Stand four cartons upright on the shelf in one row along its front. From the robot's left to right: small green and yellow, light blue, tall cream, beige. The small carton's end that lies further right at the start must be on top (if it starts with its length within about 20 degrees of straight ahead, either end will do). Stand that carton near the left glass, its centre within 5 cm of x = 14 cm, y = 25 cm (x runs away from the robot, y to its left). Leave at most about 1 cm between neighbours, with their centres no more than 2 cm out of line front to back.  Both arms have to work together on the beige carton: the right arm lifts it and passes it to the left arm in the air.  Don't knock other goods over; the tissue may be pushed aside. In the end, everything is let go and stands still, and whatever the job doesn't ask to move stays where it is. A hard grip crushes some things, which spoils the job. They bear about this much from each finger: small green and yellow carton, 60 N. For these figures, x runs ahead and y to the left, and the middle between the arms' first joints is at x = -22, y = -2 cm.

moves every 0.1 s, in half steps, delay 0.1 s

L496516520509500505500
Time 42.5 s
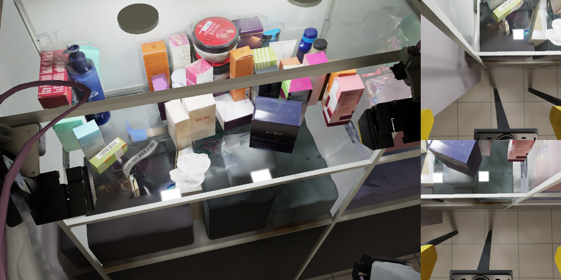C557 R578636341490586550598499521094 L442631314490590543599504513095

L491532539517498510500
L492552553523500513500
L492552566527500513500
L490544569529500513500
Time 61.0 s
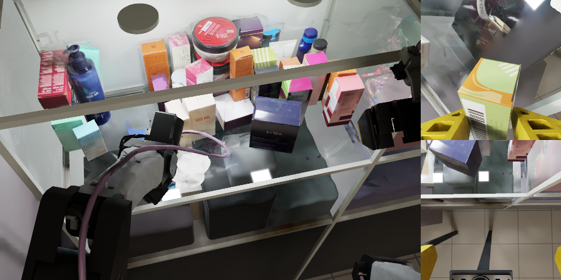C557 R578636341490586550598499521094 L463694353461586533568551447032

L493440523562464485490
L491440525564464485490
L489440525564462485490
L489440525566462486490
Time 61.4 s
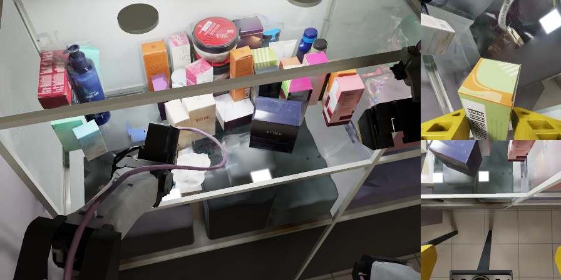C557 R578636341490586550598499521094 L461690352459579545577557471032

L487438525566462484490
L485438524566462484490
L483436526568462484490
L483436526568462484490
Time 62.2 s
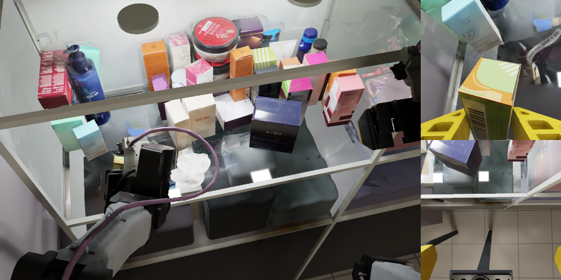C557 R578636341490586550598499521094 L454684351448559561584550523032

L471450521570460484490
L468454518570460484493
L466460516568460484493
L464462514568460484493
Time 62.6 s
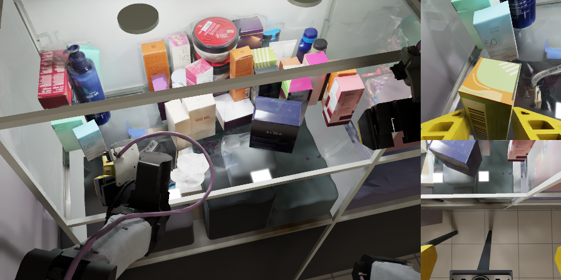C557 R578636341490586550598499521094 L450683351440548565580537547032

L462466516570462484490
L462470514570464484490
L464482512562468485490
L467486510554474488490
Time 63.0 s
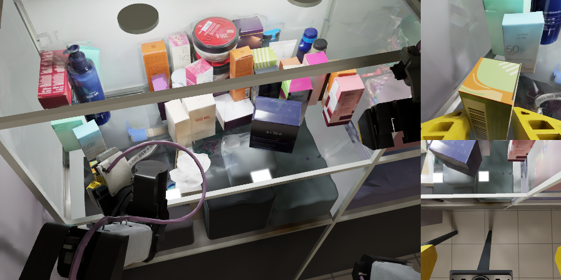C557 R578636341490586550598499521094 L444686350432537563572522565032

L476478513545482491504
L480482512533490494500
L484482514527496497490
L484490512518498498490
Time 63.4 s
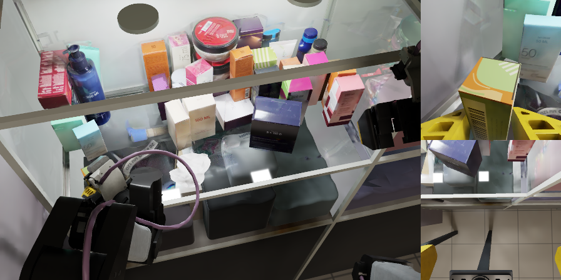C557 R578636341490586550598499521094 L440689350428532561567512573032

L490494513514502498504
L494492515512504499500
L500486518512504499490
L498488516512504499490
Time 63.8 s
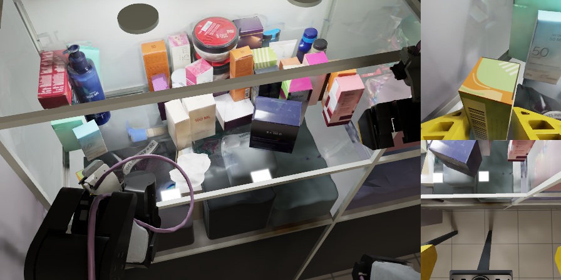C557 R578636341490586550598499521094 L437691349427532560566511574032

L498490514512502499504
L495494509510500499500
L497492510510500499490
L499492508508502499490
